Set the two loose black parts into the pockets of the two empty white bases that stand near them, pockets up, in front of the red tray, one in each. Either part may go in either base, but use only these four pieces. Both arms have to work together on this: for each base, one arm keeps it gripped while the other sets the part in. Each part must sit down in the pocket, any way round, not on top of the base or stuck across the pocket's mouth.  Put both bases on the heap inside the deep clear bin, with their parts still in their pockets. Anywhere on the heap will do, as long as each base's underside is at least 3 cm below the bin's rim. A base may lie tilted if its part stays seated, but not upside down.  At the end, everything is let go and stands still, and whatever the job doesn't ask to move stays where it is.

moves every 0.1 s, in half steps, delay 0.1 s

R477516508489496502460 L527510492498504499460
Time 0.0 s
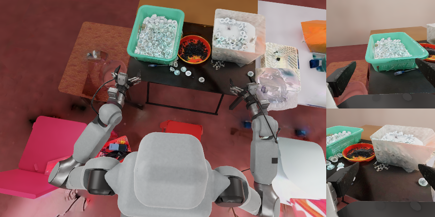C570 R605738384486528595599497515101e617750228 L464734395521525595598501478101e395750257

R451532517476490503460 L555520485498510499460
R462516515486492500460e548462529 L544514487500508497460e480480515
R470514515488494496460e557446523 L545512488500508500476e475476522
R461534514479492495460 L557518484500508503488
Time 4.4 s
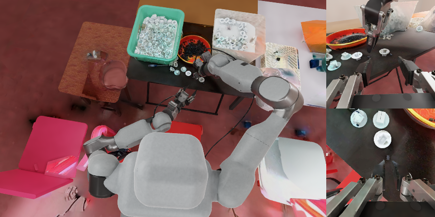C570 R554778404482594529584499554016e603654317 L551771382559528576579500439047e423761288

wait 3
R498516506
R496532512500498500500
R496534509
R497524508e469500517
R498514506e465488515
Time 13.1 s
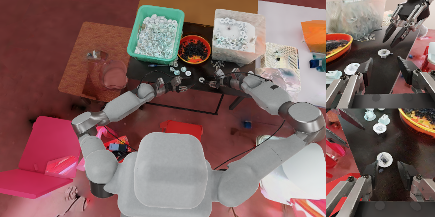C570 R570777400444566549565498576045e631670296 L552776394589528536538500407046e414740311

R494504488503516509500 L500494500
R489504488 L500494500
R496498499 L502496501
L500496503
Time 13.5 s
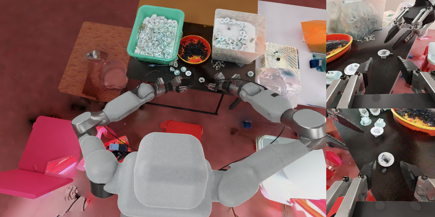C570 R569778398445563554570500571047e633673293 L552775394589528536538500407046e414740311

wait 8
R490512508
R478524514
R480526515
R488520514
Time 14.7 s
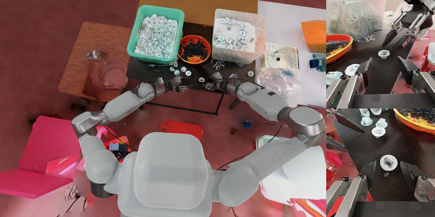C570 R565781400444563554570501572047e632674296 L552775395589528536538500407046e414740311

R496512512
R499508509
R501506506503502500460
R502504504503502500460
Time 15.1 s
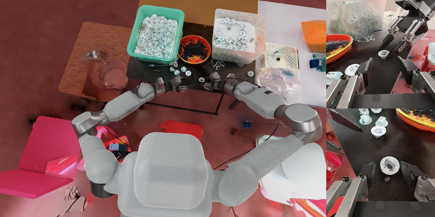C570 R564783402445563555570500571035e630675298 L552775395589528536538500407046e414740311

R501502498500500500465
R501502498500500500467
R503502500500500500467
R503502500500500500467
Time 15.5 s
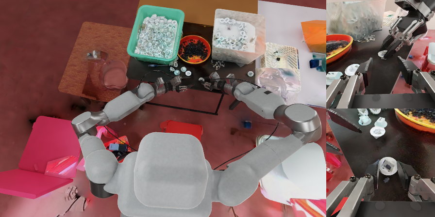C570 R564783402444563555570500571034e631674297 L552775395589528536538500407046e414740311

R508472506500504500490
R514442512500510500490
R523416526501520498490
R528408529500528500490e528484446
R534416536502532501490e527496451
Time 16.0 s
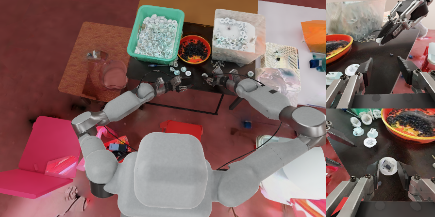C570 R569769406454564561579500561034e633670292 L552775395589528536538500407046e414740311

R539428539503534502490
R541440539502534501490
R544444538502534501490
R546446539503534500490
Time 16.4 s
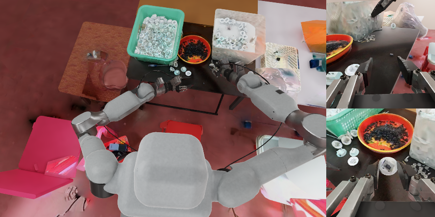C570 R578756415471563572593500538034e636668287 L552775395589528536538500407046e414740311

R547448538501536498490
R548450543500536500490
R546452549502534501490e492502519
R553462554503532500490e488508524
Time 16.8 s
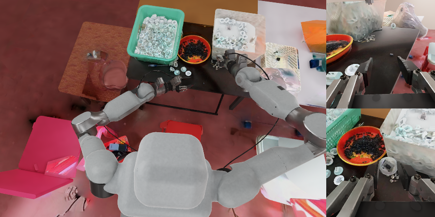C570 R589746424491563577599500512034e635666288 L552775395589528536538500407046e414740311

R551474553500530500490
R542482541500524500490
R544486545501520498490
R551494553501522498490
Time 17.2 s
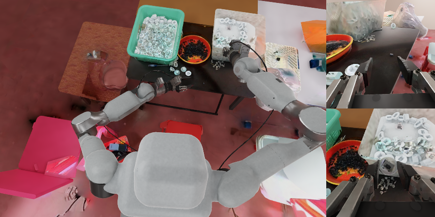C570 R597742433504563577600500494034e631667294 L552775395589528536538500407046e414740311

R555494558501524498490
R536496535500516500490e487514525
R534500538500512500490e486520527
R542508551500516500490
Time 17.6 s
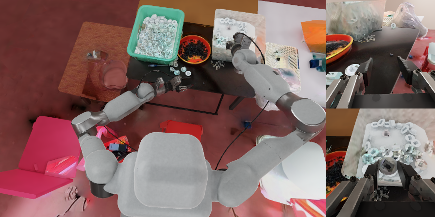C570 R604741442513563576598500482034e626668302 L552775395589528536538500407046e414740311

R550510562501518498490
R534506538501512498490
R531514539500508500490
R531522553500506500490
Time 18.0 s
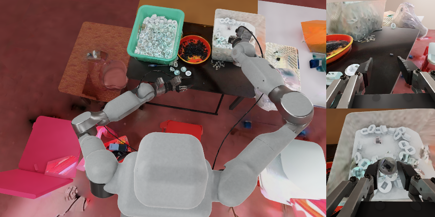C570 R610743452520563575597500475034e620671309 L552775395589528536538500407046e414740311

R534528563500508500490
R530518538501506498490e475534529
R525522537e474538526
R522532545
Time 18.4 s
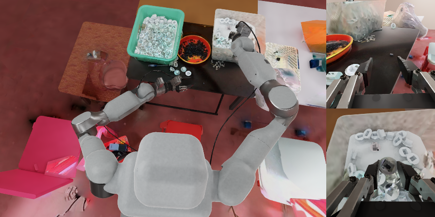C570 R614747462521563575596500473034e613677317 L552775395589528536538500407046e414740311

R521534547
R525524537
R525512520
R518516510
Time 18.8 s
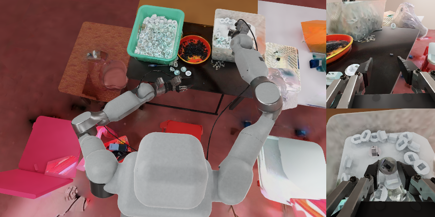C570 R615753469521563575596500472034e605683323 L552775395589528536538500407046e414740311

R511522508
R507526507
R511520505
R512516504
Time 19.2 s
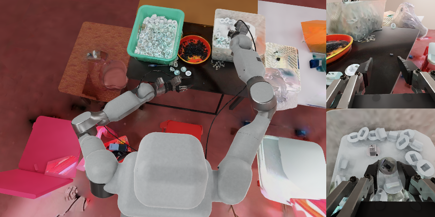C570 R616757471521563575596500472034e602686324 L552775395589528536538500407046e414740311

R509514504
R507514505
R509516504
R509512501
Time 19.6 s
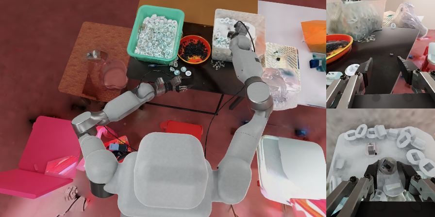C570 R616759472521563575596500472034e601688325 L552775395589528536538500407046e414740311

R509506501
R507500500
R506500499
R506502499
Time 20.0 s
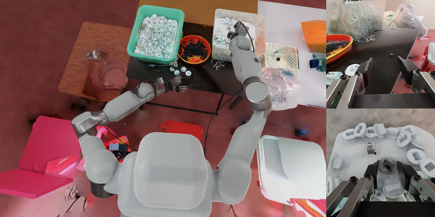C570 R616760472521563575596500472034e600689326 L552775395589528536538500407046e414740311

R507500500
R507500500
R506500499
R506502499
R506502499
R506502499
R506502499
R506502499
R506500499
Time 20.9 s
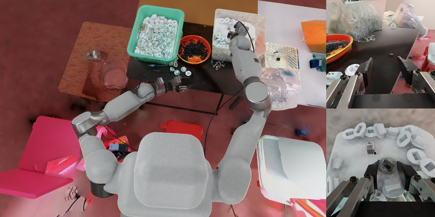C570 R617760472522563575596500472034e600689326 L552775395589528536538500407046e414740311

R504500501
hold
hold
hold
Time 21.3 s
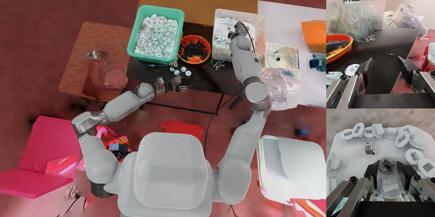C570 R617760472522563575596500472034e600689326 L552775395589528536538500407046e414740311

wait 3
R500500500500500500514
R500500500500500500513
R500500500500500500511
hold
